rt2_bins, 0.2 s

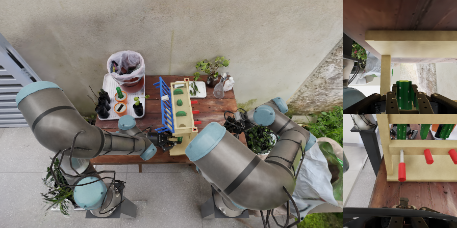R 299 -277 132, -5 64 -76, 100 7 -1, 1. L 282 -58 92, 6 -98 -18, 100 6 0, 29. Camera -134 -17 1036, 52 0 -85, 0 -100 0

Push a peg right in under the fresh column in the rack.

0 128 128 128 128 128 128 254 128 128 137 128 128 128 174
